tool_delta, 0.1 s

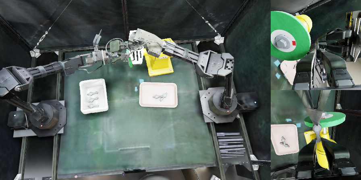R -8 802 461, -7 97 23, -8 -23 97, 12. L -60 806 453, 98 8 19, 13 -95 -29, 8. Camera 1044, -1 95 32, 100 1 0

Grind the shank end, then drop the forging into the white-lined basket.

R504523490477502499488 L524509498499502524492
